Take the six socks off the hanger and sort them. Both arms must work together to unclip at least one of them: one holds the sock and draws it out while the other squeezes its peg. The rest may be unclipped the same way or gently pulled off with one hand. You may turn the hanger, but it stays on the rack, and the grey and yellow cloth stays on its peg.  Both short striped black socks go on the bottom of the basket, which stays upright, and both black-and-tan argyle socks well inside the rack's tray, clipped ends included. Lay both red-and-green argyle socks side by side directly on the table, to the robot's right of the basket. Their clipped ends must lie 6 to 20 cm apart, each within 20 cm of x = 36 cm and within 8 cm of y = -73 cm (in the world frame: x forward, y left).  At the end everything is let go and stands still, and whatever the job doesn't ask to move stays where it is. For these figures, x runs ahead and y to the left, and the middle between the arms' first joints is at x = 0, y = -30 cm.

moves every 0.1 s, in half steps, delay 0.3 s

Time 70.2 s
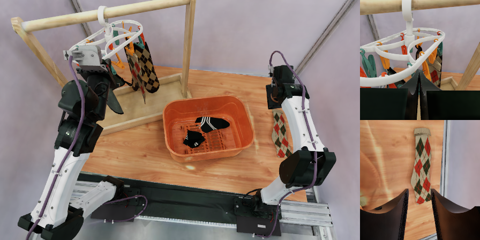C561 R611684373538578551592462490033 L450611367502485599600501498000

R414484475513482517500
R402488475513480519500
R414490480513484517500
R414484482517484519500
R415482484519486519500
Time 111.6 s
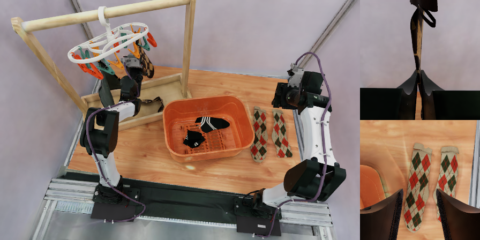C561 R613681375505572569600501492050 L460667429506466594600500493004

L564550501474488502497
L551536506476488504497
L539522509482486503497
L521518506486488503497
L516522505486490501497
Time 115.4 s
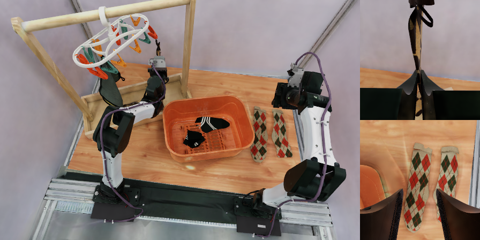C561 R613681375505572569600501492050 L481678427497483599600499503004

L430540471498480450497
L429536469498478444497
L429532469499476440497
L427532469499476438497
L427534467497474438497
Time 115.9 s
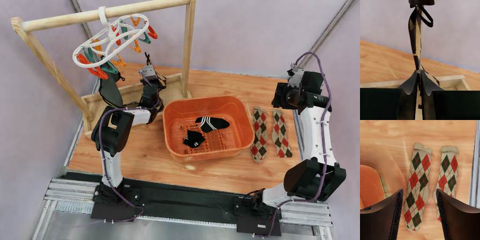C561 R613681375505572569600501492050 L470692424485494599597482514004

L429536467495474438497
L437536469493472440497
L444536470492470442497
L448538470490468443497
L448540470488466445497
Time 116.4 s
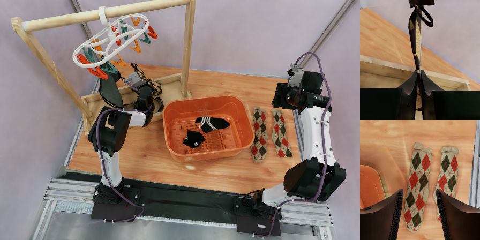C561 R613681375505572569600501492050 L459701421470505595584453529004

L448540470488464445497
L446536472490464445497
L448530476490462445497
L450524480492462444497
L454518481492466444497
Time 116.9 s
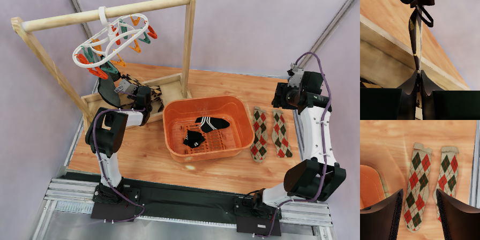C561 R613681375505572569600501492050 L452712417458525587561436547004

L460520481492470444497
L466524479489478441497
L474526480489486439497
L481526481489492437497
L483526483489494437497
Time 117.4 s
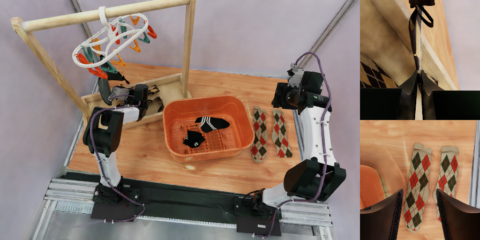C561 R613681375505572569600501492050 L445719415454544577530427561004

L487526483489496437497
L490534479485498437497
L498530476486500453497
L504524476486500469497
L508522475487502483531
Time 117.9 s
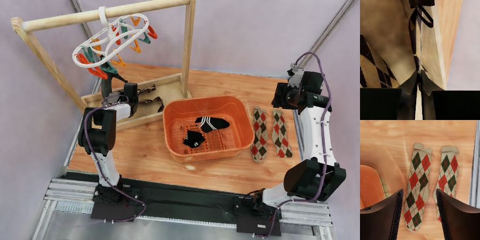C561 R613681375505572569600501492050 L441724416469561573500423564004

L506520475487500491531
L504518476489500493527
L501510482494498494500
L499506486496498496500
L497504486
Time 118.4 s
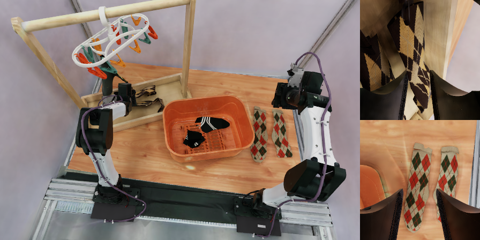C561 R613681375505572569600501492050 L441726414476567570492426567034

L497504488
L504478470
L510454449
L521430434
L533412427
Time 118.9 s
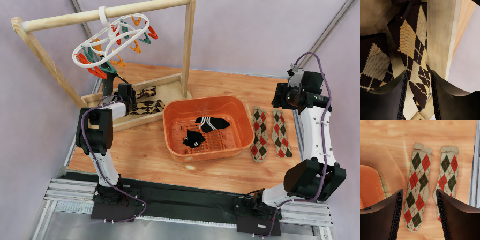C561 R613681375505572569600501492050 L441727414477568570492427568034

L535430435492510507500
L530464442481518517500
L528494452470526526500
L533496461469534535500
L542484471471540536500
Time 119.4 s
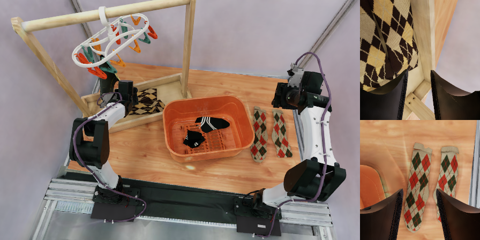C561 R613681375505572569600501492050 L448711407481566572496426567034

L544488471471542538500
L542500469469540540500
L540512467465540541500
L529522466467542543500
L519524466469542542500
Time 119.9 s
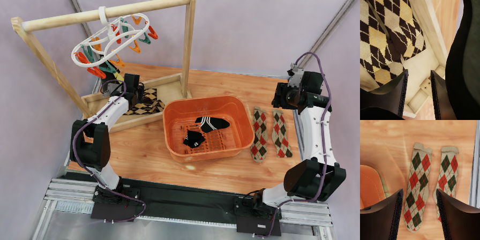C561 R613681375505572569600501492050 L458704405485571569524435572034

L510522469473544542500
L506520473475544542500
L506518477477546540500
L508518477477548540500
L510518479477548540500
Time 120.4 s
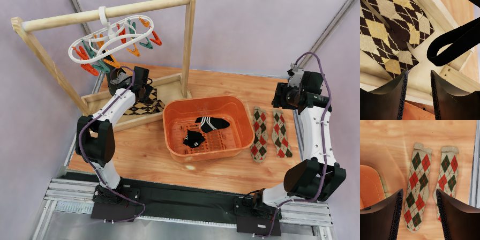C561 R613681375505572569600501492050 L465704403488577563555452569034

L512516479477550538500
L514518479477550538500
L512518477477550538500
L506518477480536528500
L506516477482536527500
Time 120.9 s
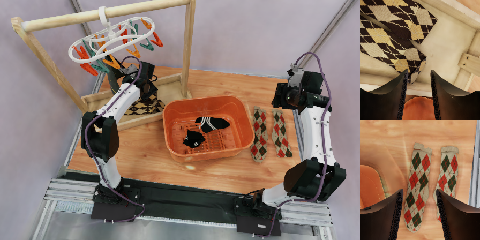C561 R613681375505572569600501492050 L468704403489579560580471553034

L506516477482538527500
L507514481484532523500
L511514483484534525505
L511514481482538527505
L507514483484532523500
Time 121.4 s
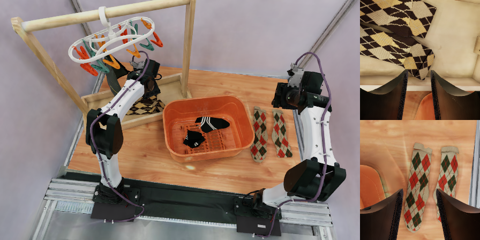C561 R613681375505572569600501492050 L471704402490582557593488534034

L501514484485522517500
L495514482489510511500
L493514483490504507500
L495512486492502505500
L495512486492502503500
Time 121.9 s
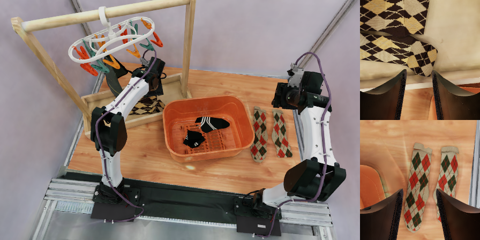C561 R613681375505572569600501492050 L473704402490583555598499519039

L495512488492502503500
L497512488494502502500
L497512488494500502500
L497512488494500502500
L497512490494500502500
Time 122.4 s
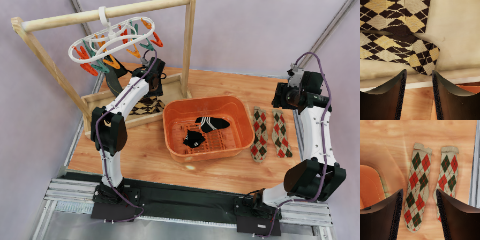C561 R613681375505572569600501492050 L473704401490584554598500519039

L497510488494500502500
L497512488494500502500
L497510490494500502500
L497512488494500502500
L497510488494500502500
L497510490494500502500
L497510488494500502500
L497510488494500502500
L497510490494500502500
L497512488494500502500
L497510490494500502500
L497510490494500502500
L497510490494500502500
L497510490494500502500
L497510488494500502500
L497510490
L497508492
L498508494
L500508494
L504528498490500501487
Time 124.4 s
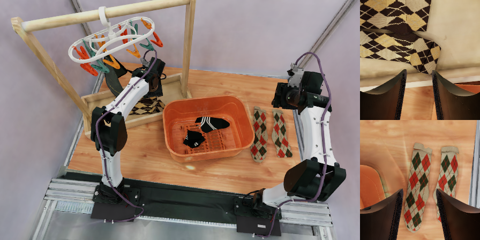C561 R613681375505572569600501492050 L473705401490584553598500518039

L508550501486498499487
L512568503480498498477
L514580501476498496485
L514572499477496494484
L512562501481494493494
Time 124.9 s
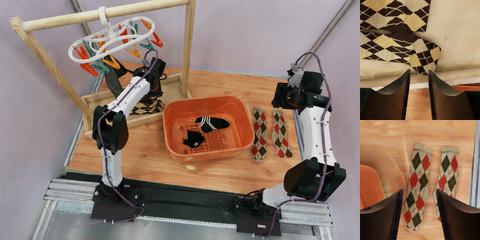C561 R613681375505572569600501492050 L474709402489586549598502518023

L508552499485494493500
L504546500489494493500
L502546498492494495500
L502546500494494494500
L502550502494492494500
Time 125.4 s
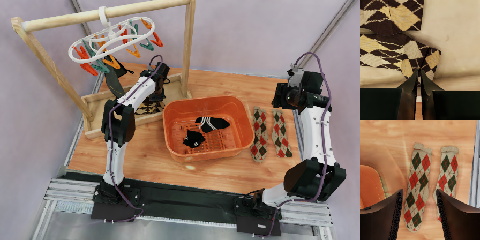C561 R613681375505572569600501492050 L476722402491592539599503517004

L500558500492492495500
L498548498494492496500
L496534496496494496500
L481472489506494498500
L469420482512496499500
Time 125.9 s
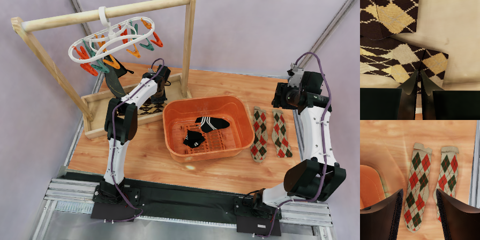C561 R613681375505572569600501492050 L478728403492593536599503516004

L455380461524496502500
L444340450537494505500
L451364460533494506500
L450372454541492507500
L447398440543490511500
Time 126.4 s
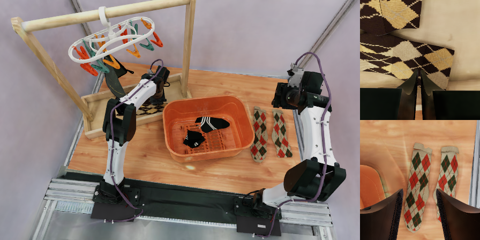C561 R613681375505572569600501492050 L476724399491592538599502517004

L443424412539490515500
L453412413545490513500
L467410436549490508506
L468426446545488509506
L470448446537486509515
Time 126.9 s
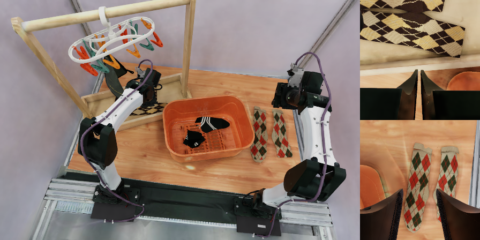C561 R613681375505572569600501492050 L467703386486582556598503520004

L471462442533486508511
L475466436533484506518
L475462434535484505511
L477470456528484502508
L477476462524484502512
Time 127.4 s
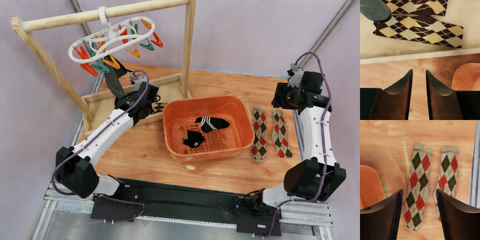C561 R613681375505572569600501492050 L464690372482565574598504521023

L475484464522484502511
L479492458520486502508
L481494465516488501500
L476492472516486501511
L474498476512486503511
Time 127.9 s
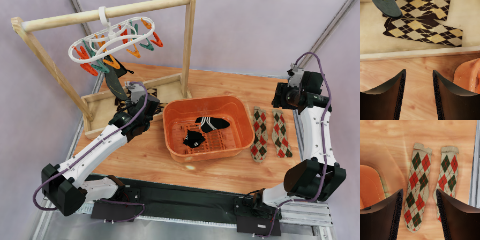C561 R613681375505572569600501492050 L464684364479554581597504523041

L478506472510488503507
L478504472508488503500
L476502472508488503500
L476504474508488503500
L476506474508488503500
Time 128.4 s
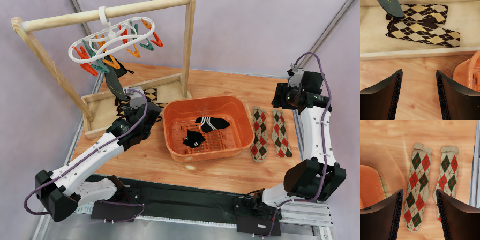C561 R613681375505572569600501492050 L463681360478548585597501525051

L474508478506490504500
L475510484504490504500
L475512488504490504500
L479514490502490504500
L481516489502492504500
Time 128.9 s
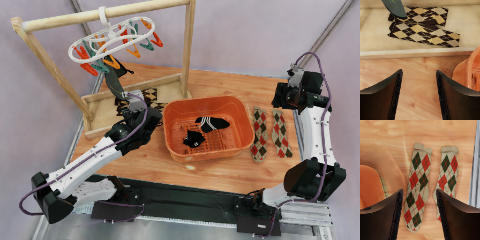C561 R613681375505572569600501492050 L463679357476544586597501526051

L481514491502492502500
L481514491502492502500
L481514491502492502500
L481514491502492502500
L481514491500492502500
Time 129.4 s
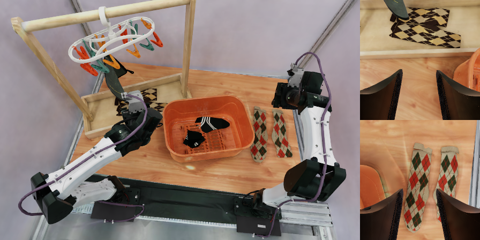C561 R613681375505572569600501492050 L463679357475544586596501527051

L481514491500494502500
L481514491500494502500
L481514491502494502500
L481514491502494502500
L481514491502494502500
L483512493502494502500
L483512493502494502500
L486510495502494502500
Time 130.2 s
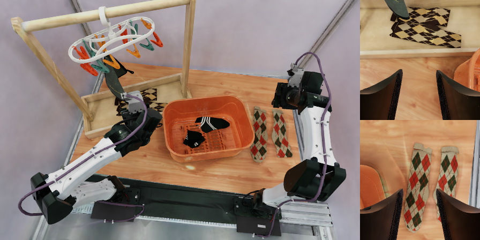C561 R613681375505572569600501492050 L462679357475544586596501527051

L488506497502494502500
L488506497502494502500
L490506497502494500500
L490506497
L490506497
L490506497
L490508497
L490508497
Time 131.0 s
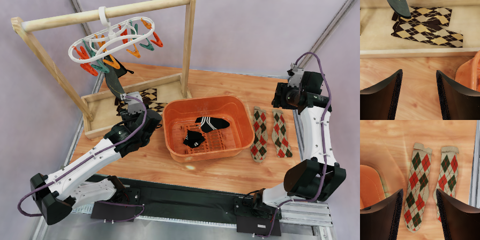C561 R613681375505572569600501492050 L462680356475544586596502528051

L492506497
L494502498
L494502498
L494502498
L496502498
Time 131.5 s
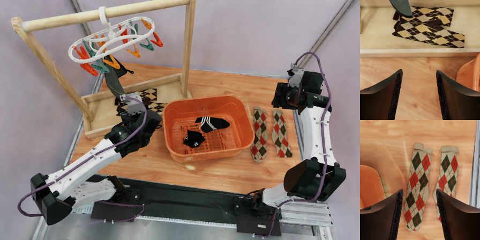C561 R613681375505572569600501492050 L461681356473544586596502529051

L494502498
L494502498
L496502498
L496502498
L496502498
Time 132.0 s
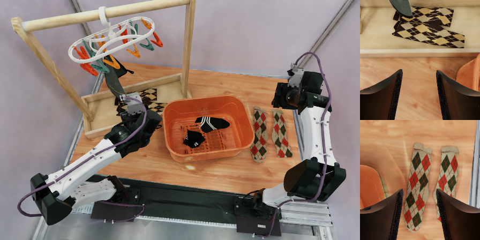C561 R613681375505572569600501492050 L461681356473543586596501529051

L494502498
L496502498
L496502498
L496502498
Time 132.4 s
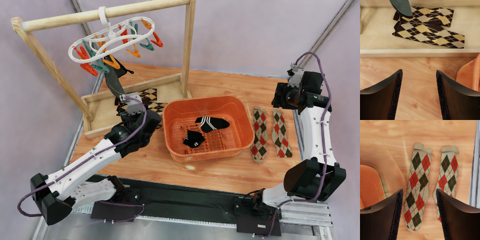C561 R613681375505572569600501492050 L461681356473543586596501529051

done
